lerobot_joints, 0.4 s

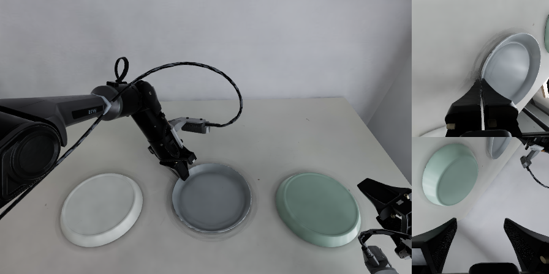R joints -43 42 -4 -94 -50 -56, 220 -268 139, 91 21 -36, 18 59 79, 90. L joints -21 122 -92 -29 65 29, 364 77 25, -17 -35 -92, -55 -74 38, 5. Camera 10 9 507, 71 2 -71, 1 -100 -2
{"right_j1.pos": -42.8, "right_j2.pos": 41.8, "right_j3.pos": -3.9, "right_j4.pos": -93.5, "right_j5.pos": -49.9, "right_j6.pos": -56.5, "right_grip.pos": 96, "left_j1.pos": -20.7, "left_j2.pos": 122.0, "left_j3.pos": -91.6, "left_j4.pos": -29.1, "left_j5.pos": 65.2, "left_j6.pos": 29.5, "left_grip.pos": 5}

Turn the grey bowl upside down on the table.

{"right_j1.pos": -42.8, "right_j2.pos": 41.8, "right_j3.pos": -3.9, "right_j4.pos": -93.5, "right_j5.pos": -49.9, "right_j6.pos": -56.5, "right_grip.pos": 96, "left_j1.pos": -22.3, "left_j2.pos": 112.0, "left_j3.pos": -86.7, "left_j4.pos": -26.9, "left_j5.pos": 60.0, "left_j6.pos": 31.5, "left_grip.pos": 0}
